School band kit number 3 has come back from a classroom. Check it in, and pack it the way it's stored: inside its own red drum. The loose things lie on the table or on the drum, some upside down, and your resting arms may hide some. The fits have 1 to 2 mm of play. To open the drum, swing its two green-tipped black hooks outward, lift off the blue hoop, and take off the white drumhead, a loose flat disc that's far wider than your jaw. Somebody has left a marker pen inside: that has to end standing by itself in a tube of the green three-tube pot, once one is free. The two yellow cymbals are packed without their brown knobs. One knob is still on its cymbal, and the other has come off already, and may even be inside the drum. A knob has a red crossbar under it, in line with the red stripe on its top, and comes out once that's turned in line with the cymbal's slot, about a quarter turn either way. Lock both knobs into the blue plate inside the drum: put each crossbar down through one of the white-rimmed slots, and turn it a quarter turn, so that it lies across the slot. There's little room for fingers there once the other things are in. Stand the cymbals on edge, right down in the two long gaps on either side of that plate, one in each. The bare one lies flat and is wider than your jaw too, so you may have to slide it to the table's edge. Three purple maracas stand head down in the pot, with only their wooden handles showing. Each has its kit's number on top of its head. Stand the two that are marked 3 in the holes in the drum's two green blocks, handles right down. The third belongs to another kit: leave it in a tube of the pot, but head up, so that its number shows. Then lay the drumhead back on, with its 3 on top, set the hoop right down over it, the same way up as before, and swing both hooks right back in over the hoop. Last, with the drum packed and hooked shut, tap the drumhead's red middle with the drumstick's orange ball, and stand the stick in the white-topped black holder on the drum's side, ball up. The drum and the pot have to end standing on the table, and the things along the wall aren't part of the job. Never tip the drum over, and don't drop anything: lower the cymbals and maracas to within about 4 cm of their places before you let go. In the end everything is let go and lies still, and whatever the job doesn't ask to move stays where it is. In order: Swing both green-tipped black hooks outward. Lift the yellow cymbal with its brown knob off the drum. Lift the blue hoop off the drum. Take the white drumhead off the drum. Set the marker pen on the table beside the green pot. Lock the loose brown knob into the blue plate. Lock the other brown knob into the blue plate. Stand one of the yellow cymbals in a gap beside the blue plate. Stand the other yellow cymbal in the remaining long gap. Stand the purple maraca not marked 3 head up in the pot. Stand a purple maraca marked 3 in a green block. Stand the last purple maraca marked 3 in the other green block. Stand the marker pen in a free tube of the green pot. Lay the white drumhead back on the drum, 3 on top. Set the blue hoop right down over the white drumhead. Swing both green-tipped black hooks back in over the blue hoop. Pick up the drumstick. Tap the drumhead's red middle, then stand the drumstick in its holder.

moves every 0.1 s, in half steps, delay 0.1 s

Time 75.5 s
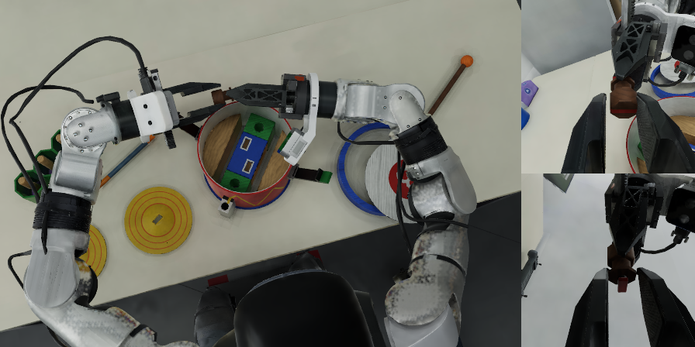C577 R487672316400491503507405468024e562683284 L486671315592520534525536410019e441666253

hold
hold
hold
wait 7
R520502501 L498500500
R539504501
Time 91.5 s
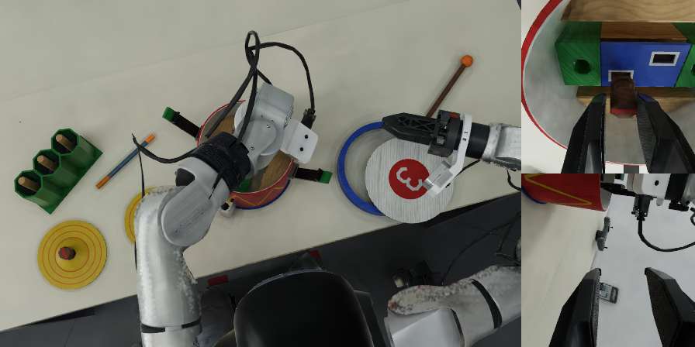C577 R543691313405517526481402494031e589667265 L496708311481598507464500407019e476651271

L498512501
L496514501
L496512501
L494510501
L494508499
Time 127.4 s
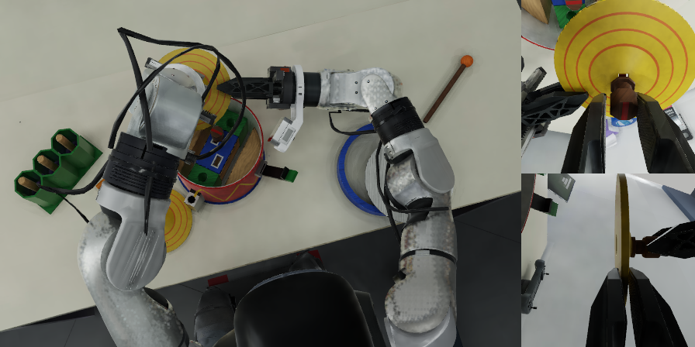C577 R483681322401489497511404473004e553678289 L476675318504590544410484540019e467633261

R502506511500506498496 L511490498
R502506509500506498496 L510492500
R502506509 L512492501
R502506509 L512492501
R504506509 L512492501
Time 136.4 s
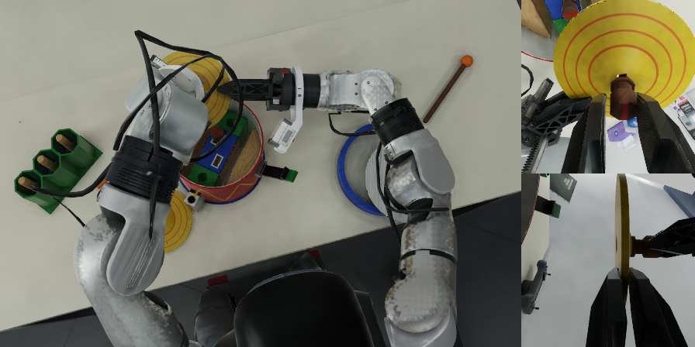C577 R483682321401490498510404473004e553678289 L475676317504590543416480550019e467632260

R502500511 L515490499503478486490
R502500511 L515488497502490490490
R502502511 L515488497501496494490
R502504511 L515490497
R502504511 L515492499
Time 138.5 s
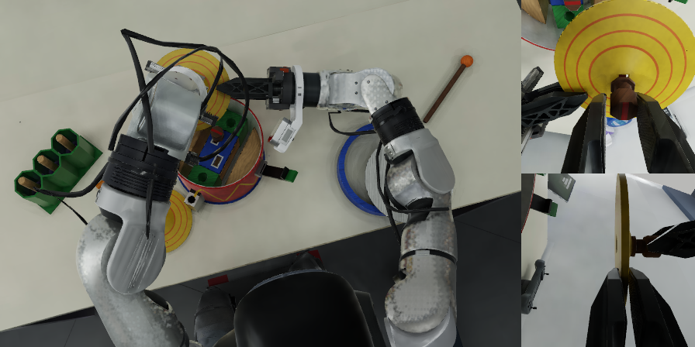C577 R483681322401490498511404472004e553678289 L475675317501589545409482537019e467632260

R502504509 L502502507503502503490
R502504509 L501502506503500505490
R502502509 L501504506
R502502507 L501502506
R502500507 L501500504
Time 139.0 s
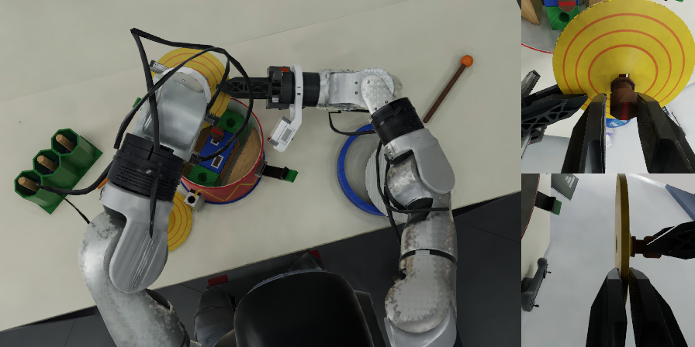C577 R483682322400491499509404472004e553678289 L476676318498589546410479537019e468632260

R502500507
R502500507
R502500507
R502500507
R502500507
R502500507
R502500507
R502500507
R502500507
R502500507
R502500507
R502500507 L500500502
R502500507 L498500500
R502500507 L499498498
R502500507 L499500496502498500490
R502498507 L499498496
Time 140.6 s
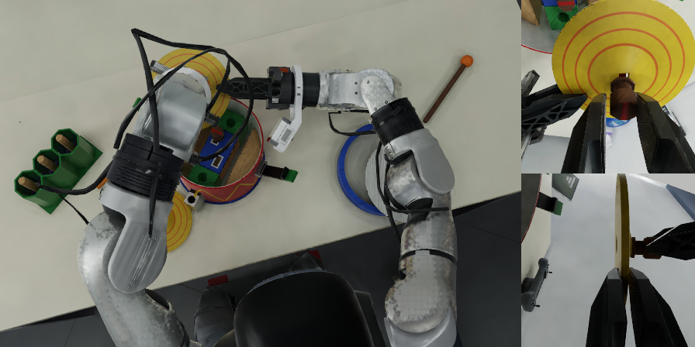C577 R483682322400491499509404472004e553678289 L475676318498588547410478537019e468632260

R504498507 L499498494
R504498507 L499498496
R502498507 L499498496
R502500507 L499498496
R503500505 L499500496
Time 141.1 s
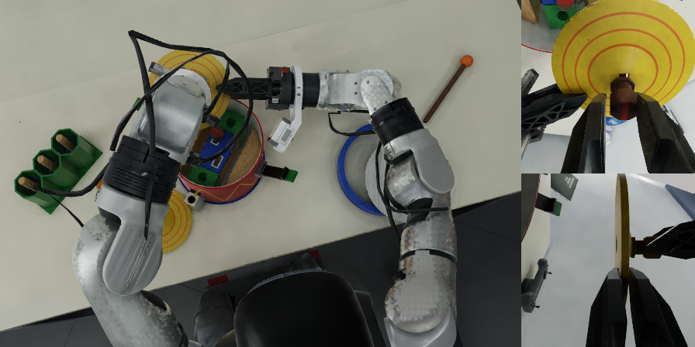C577 R483682322400491498509404473004e553678289 L476676318498588548410478537019e467632260

R503500505 L499500496
R503500505 L499500496
R503500505 L499500496
R503500505 L499500496
R503500505 L499500496
R503500505 L499500496
R503500505 L499500496
R503500505 L499500496
R503500505 L499500496
R503500505 L497500495499496498490
R503500505 L497500495499494498490
R503500505 L499502494499492498490
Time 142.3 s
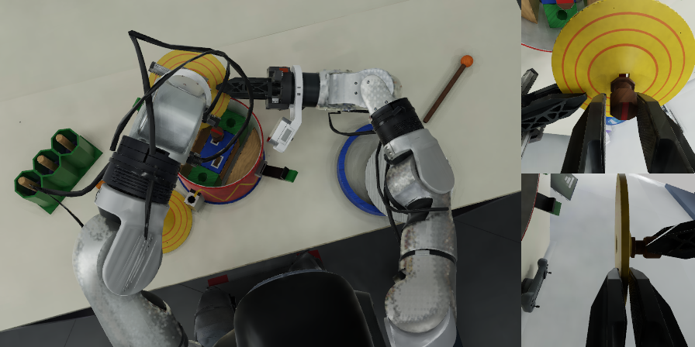C577 R483682322400490499510404473004e553678289 L476676318498588548409478536019e467632260

R503500505 L498502493499492498490
R503502505 L498502493
R503502505 L498502491496500499490
R503502505 L498504491495506503490
R503502505 L496504491495508503490
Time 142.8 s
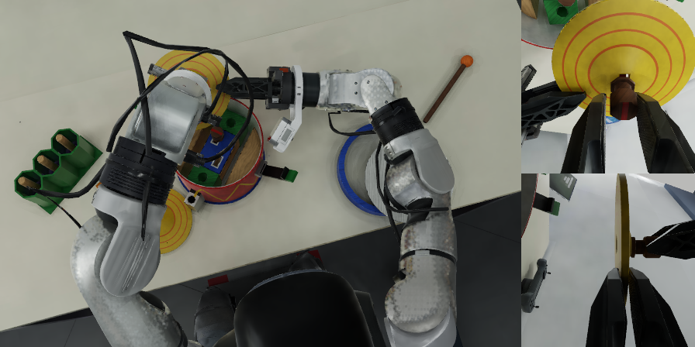C577 R483682322401490498510404473004e553678289 L476676318497587549408479533019e466632259

R503502505 L496502493497506503490
R503502505 L497502495
R503502505 L497502495
R503502505 L497502495
R503502505 L498502493
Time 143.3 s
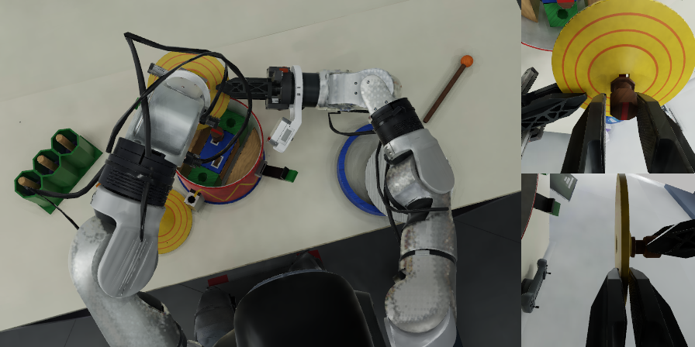C577 R483682322400490498510404473004e553678289 L475676318498587549409478536019e466632259

R503502505 L498502493
R502502507 L498502493
R502502507 L497502495
R502502507 L497502495
R503502505 L497502495
R503502505 L498502493
R503502505 L498502493
R503502505 L498502493
R503502505 L498502493495504503490
R502500507 L498502493495508503490
R502500507 L495500495497508503490
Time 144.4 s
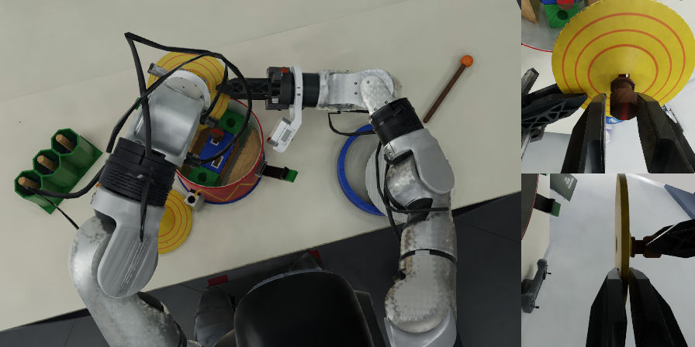C577 R483682322400490498510404473004e553678289 L475676318498587549410478537019e466632259

R502502507 L497500495497508503490
R502502507 L498500493498496501490
R502502507 L498498493499486498490
R502502507 L498498493499482496490
R502502507 L497498495499486496490
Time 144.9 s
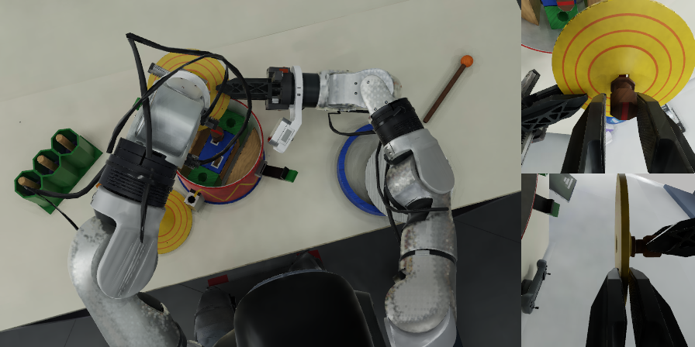C577 R483681322401490498510404473004e553678289 L475676317498587549410478537019e466632259

R502504507 L497498495498498500490
R502504507 L497500495497506503490
R502504507 L497500495497510505490
R502504507 L497498495497508503490
R502504507 L497496495
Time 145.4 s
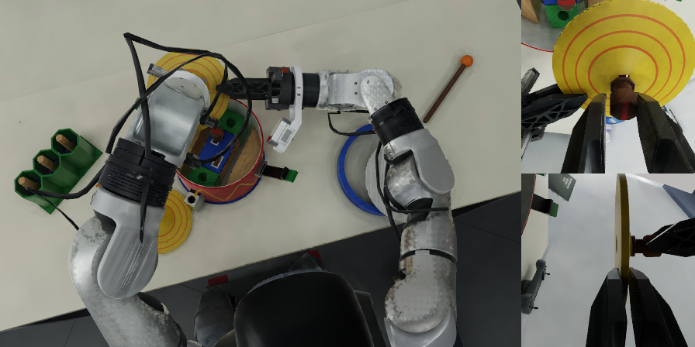C577 R483681322401490498511404473004e553678289 L475676317498588548410478537019e466632259

R502504507 L498496493498498500490
R502504507 L499494494
R504504507 L499494494
R502506507 L499492494
R502506509 L501492496
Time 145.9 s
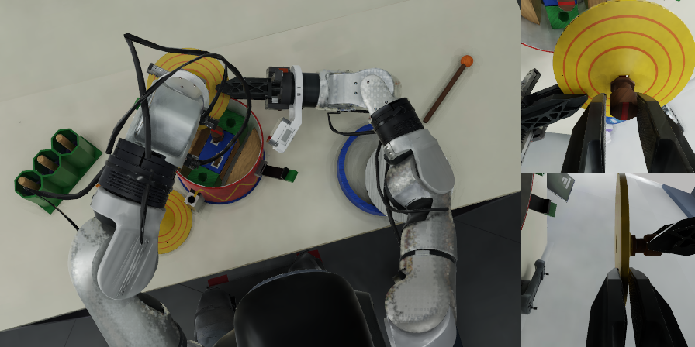C577 R482681321401489498511404473004e553678289 L475675317498588548410478537019e466631259

R504508509 L499492496
R504510509 L499494496
R502510509501504496496 L499496496
R502510509501504494496 L499498496
R502512509501504494496 L499498496
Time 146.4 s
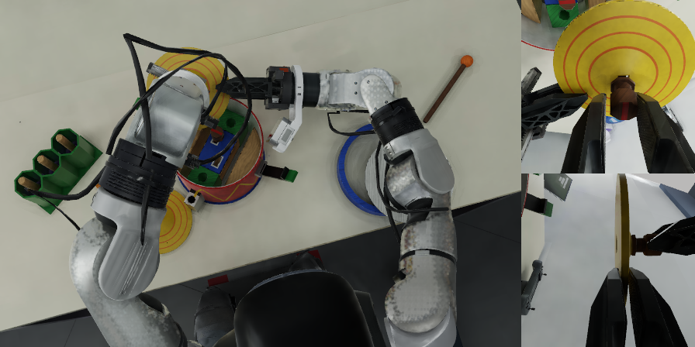C577 R483680321401488498513404473004e553678289 L475674317498588548410478537019e466631259

R502512507501504494496 L499498496
R502512509501504494496 L499498496
R502510509501504494496 L499498496
R502512507501504494496 L499498496
R502512507501504494496 L499498496
R502512507501504494496 L499498496
R504512509501504494496 L499498496
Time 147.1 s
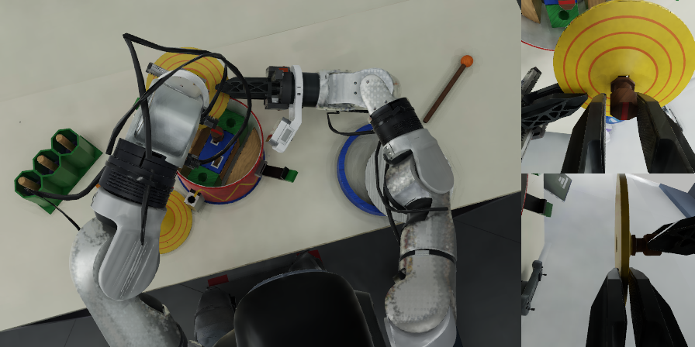C577 R482680321401488498513404474004e553678289 L475674317498588548410478537019e466631259

R504512509501504494496 L499498496
R504512509501504494496 L499498496497500503490
R502512507502504492496 L497500497497502505490
R502512507502504492496 L497500497496504507490
R502512507501504494496 L494500499496504507490
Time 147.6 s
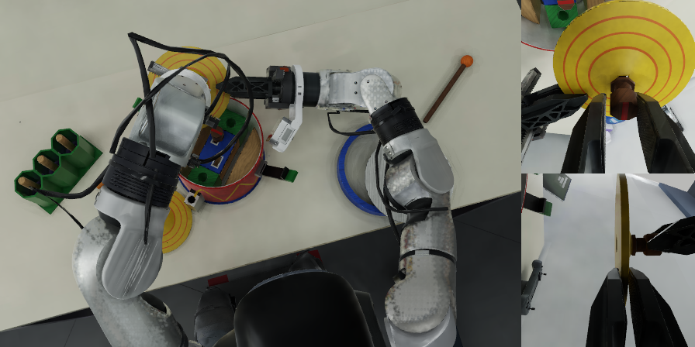C577 R483680322401487498513404474004e553678289 L475674317497588548410477538019e467631259

R502510507501504494496 L494500499497500503490
R502510507 L494498501498494501490
R502510507 L494498501500488498490
R502510507 L492498500500484498490
R503510505 L494498499500490498490
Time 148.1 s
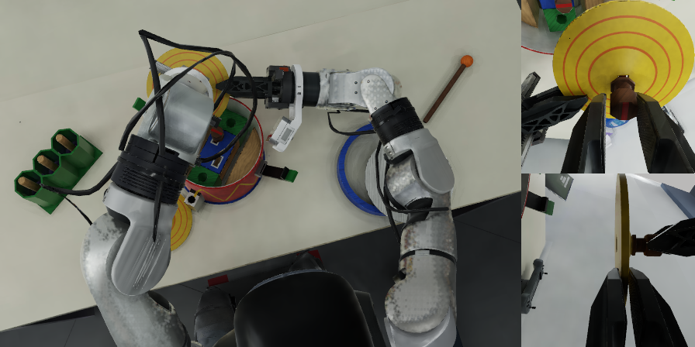C577 R483680322401488498512404473004e553678289 L475674317495588547410475537019e469631260

R503510505 L492498498500498500490
R501508502 L492498498499506504490
R501506502 L492498498497510505490
R501506502 L492496498497506503490
R501506502 L490496498
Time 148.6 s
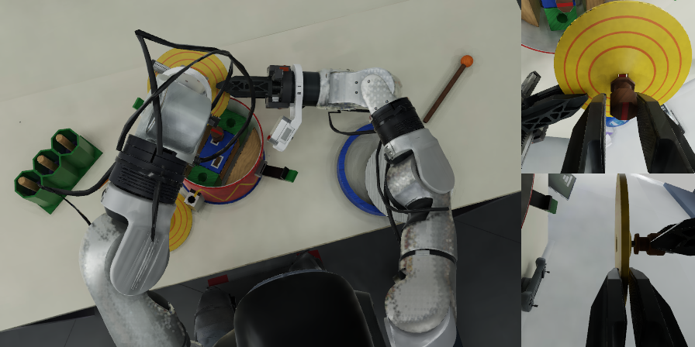C577 R483681322401490499510404473004e553678289 L475674317496589546411476539019e469631260

R501506502 L492496498500494502490
R501506502 L492494498500492502490e510490494
R501506502 L493492496500492500490e508490494
R501506502 L493494496
R500500490 L468492507506490510490
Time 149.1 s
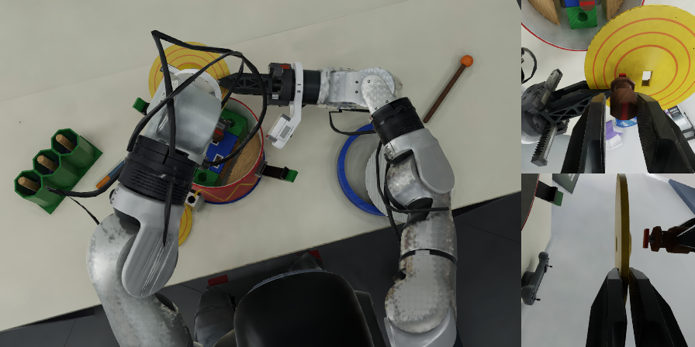C577 R483682324400491502508404471004e553678289 L480674316502590543411482541019e471630259

R500500490 L468490507506490510490
R499498494 L468492507506490510490
R501498496 L466492506506490510490
L466494506506490510490
L465494508506492510490
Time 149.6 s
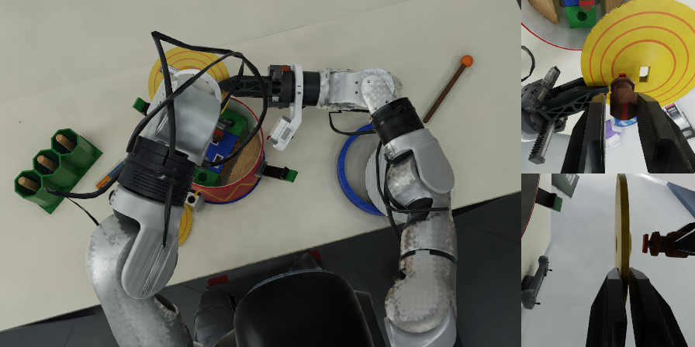C577 R483682323400491500509404472004e553678289 L479674316501590544410481540019e471630259

L474496506504494509490
L483496504502496507490
L489498503
L496498501
hold
